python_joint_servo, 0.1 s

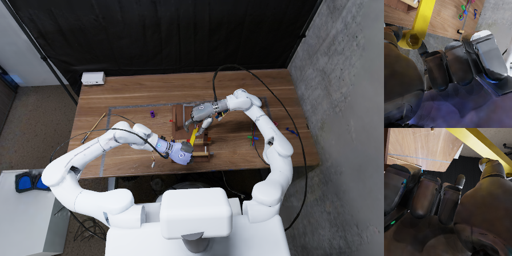R joints -1 -38 -58 -63 16 73 55, 437 -13 263, -32 35 -88, -35 -91 -24, 34, tips -62 -144 237, -59 -186 237, -27 -148 136, -6 -149 133, 15 -156 127. L joints -2 70 58 -137 67 -54 8, 325 20 234, 49 -23 -84, -27 -96 10, 23, tips -53 156 228, -53 189 229, -23 156 128, -5 159 123, 14 165 116. Camera -113 17 1304, 48 -2 -87, -4 -100 0
right.servo_j([-0.011, -0.664, -1.016, -1.102, 0.286, 1.268, 0.956])
right.gripper.move(0.034)
right.move_thumb(-0.062, -0.144, 0.237)
right.move_index(-0.059, -0.186, 0.237)
right.move_middle(-0.027, -0.148, 0.136)
right.move_ring(-0.006, -0.149, 0.133)
right.move_little(0.015, -0.156, 0.127)
left.servo_j([-0.031, 1.220, 1.010, -2.394, 1.171, -0.948, 0.132])
left.gripper.move(0.023)
left.move_thumb(-0.053, 0.156, 0.228)
left.move_index(-0.053, 0.189, 0.229)
left.move_middle(-0.023, 0.156, 0.128)
left.move_ring(-0.005, 0.159, 0.123)
left.move_little(0.014, 0.165, 0.116)

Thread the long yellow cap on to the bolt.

right.servo_j([0.066, -0.620, -1.124, -1.088, 0.382, 1.218, 1.059])
right.gripper.move(0.036)
right.move_index(-0.059, -0.185, 0.237)
right.move_middle(-0.027, -0.148, 0.137)
left.servo_j([-0.029, 1.219, 1.007, -2.393, 1.170, -0.949, 0.132])
left.gripper.move(0.000)
left.move_ring(-0.004, 0.159, 0.124)
